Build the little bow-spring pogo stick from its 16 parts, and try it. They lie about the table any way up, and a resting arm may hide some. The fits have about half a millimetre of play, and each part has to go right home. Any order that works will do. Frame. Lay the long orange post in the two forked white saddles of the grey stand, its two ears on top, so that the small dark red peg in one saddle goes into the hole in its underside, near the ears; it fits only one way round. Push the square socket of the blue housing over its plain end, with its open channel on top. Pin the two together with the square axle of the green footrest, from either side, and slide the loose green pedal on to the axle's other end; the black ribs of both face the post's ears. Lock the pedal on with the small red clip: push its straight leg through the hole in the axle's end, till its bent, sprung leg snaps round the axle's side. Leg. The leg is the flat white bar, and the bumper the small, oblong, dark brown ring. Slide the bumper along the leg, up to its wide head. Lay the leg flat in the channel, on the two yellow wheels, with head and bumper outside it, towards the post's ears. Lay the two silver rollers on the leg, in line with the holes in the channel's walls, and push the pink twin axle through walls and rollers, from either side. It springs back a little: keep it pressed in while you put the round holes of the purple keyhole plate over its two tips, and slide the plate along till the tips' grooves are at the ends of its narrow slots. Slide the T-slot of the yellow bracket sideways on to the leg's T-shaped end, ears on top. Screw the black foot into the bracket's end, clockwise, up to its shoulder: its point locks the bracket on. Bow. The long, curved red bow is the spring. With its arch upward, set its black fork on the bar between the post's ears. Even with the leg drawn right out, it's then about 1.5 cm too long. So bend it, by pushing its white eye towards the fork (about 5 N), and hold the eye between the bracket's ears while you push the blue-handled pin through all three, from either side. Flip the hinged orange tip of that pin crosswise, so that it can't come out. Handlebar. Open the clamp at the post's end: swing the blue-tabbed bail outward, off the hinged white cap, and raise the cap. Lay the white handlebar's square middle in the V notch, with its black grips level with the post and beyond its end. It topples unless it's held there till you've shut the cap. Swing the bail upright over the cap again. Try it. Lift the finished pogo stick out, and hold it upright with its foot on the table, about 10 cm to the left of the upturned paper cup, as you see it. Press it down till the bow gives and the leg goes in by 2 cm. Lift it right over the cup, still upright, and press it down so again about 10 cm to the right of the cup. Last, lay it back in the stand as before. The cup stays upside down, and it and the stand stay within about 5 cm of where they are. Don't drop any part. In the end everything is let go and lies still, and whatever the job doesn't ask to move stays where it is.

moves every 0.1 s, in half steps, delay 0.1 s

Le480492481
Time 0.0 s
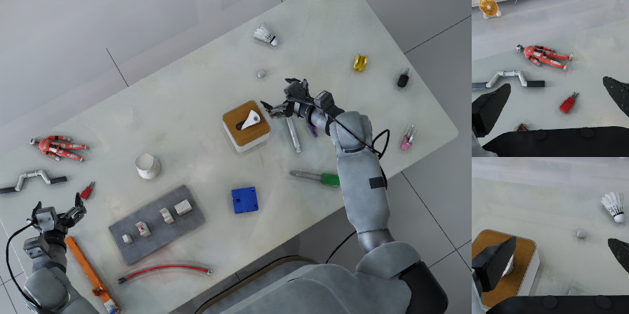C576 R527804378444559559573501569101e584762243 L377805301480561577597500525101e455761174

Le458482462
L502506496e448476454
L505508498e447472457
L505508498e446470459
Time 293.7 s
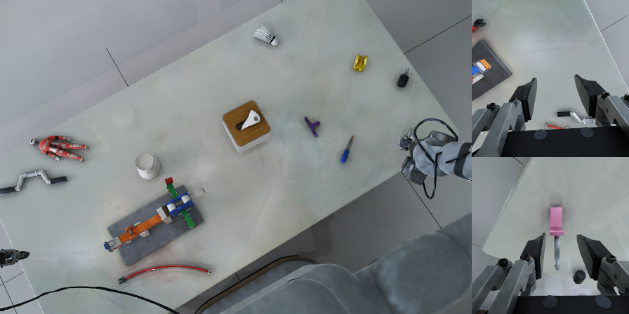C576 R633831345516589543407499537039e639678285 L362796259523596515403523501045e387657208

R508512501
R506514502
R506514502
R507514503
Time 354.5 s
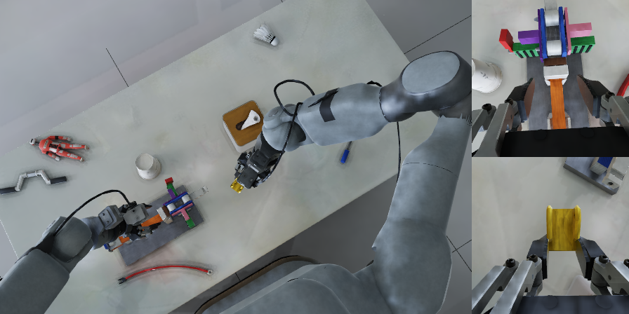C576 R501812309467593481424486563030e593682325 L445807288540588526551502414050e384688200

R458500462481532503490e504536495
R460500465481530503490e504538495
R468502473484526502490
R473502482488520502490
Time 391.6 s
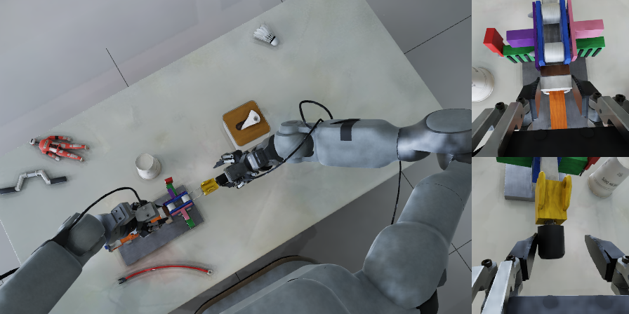C576 R487816316436577497457468585057e612711307 L449816291540588525551501414034e385693206

R510506482528504516500
R507508483528504516500
R510508482528502516500
R509508484528502516500
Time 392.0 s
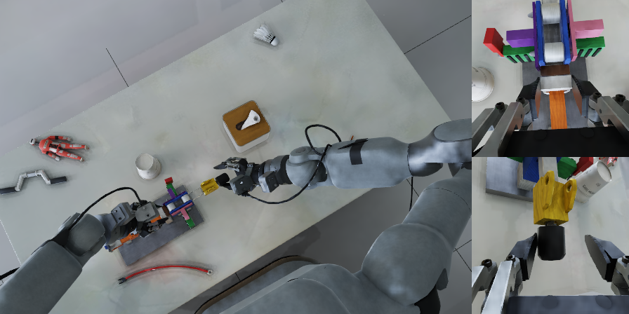C576 R487815316426566516466444575057e616712303 L449816291540588525551501414034e385693206

R510510487529504515500
R510512487529504515500
R508512486528504516500
R511514490527504514500
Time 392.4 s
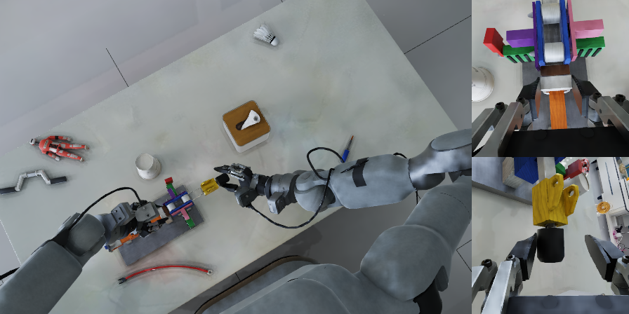C576 R487814315419549532478424561057e617717299 L449816291540588525551501414034e385693206

R510514491529504515500
R509512493530504515500
R511516490529504513500
R510516491529506515500
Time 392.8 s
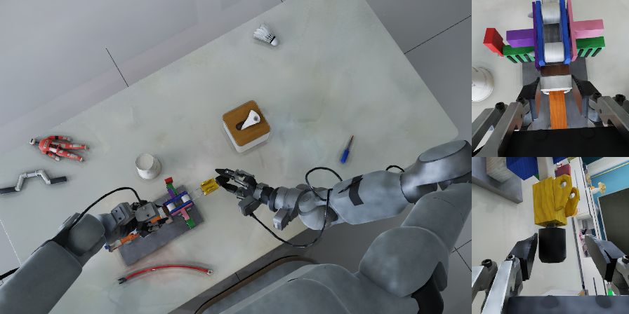C576 R487813315415529544490410542057e614726295 L449816291540588525551501414034e385693206

R508514492529504515500
R509516493529504513500
R509512499530506515500
R507512499532506516494
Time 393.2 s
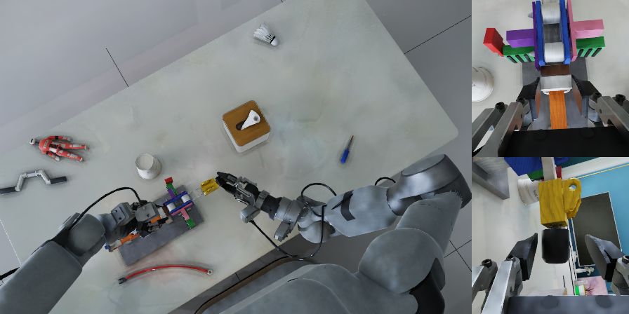C576 R487813314414507551505402522057e608736290 L449816291540588525551501414034e385693206

R507510503533506514494
R509512504519502506494
R509512504
R505502504501500498487
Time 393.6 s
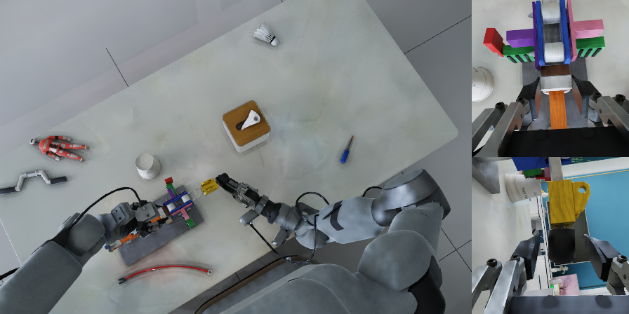C576 R488815314415494553511401507051e602743286 L449816291540588525551501414034e385693206

R502498501500500500487
R502498501500500500487
R504500502500500500487
R504500502500500500487
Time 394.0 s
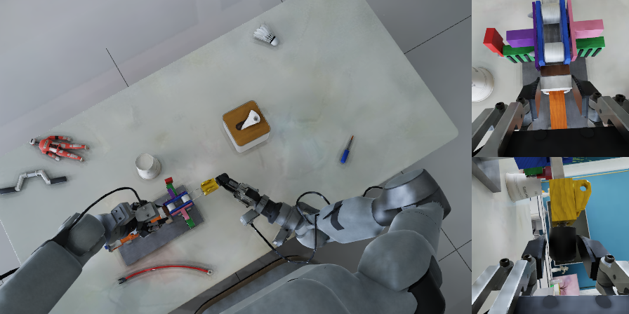C576 R488815314415494553511401508033e602743286 L449816291540588525551501414034e385693206

R504500502502502501487
R504500502501502498487
R503502503501500498494
R503502503500500500494
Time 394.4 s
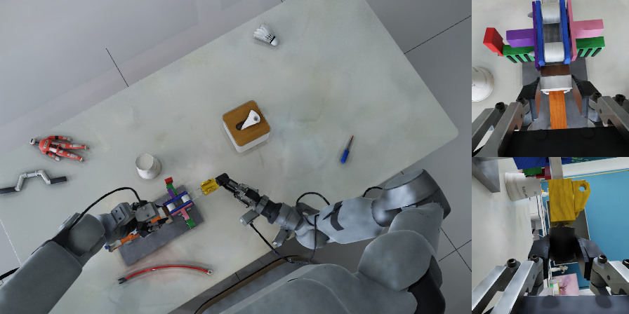C576 R488814314415494553511401508029e602743286 L449816291540588525551501414034e385693206

R503502503500500500494
R504502502501500498504
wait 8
R500500500502502496500
R498498499506504492500
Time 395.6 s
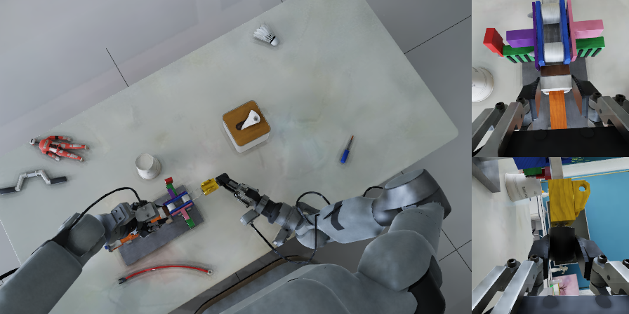C576 R488814314415495553510401507029e603742286 L449816291540588525551501414034e385693206

R497496497505506489500
R495496496504504491500
R495498496488502488500
R495500496470498483500
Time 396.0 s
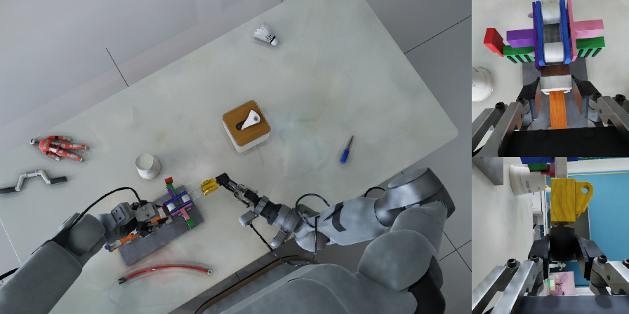C576 R488814314417502556501400506029e606739288 L449816291540588525551501414034e385693206

R496498494465498480500
R496498494464498482500
R496496494466498483500
R496496494466498483500
